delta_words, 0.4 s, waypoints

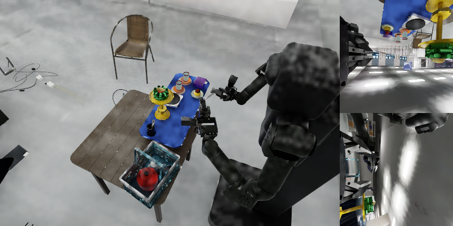R 285 866 913, -60 -56 -57, -70 4 71, 69. L 180 833 818, -1 2 100, -5 -100 2, 5. Camera 1192, 0 75 66, 100 0 0

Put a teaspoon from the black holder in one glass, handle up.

R left 4 up 4 near 5 tipaway 0 open 1 L up 2 tipaway 0 close 5
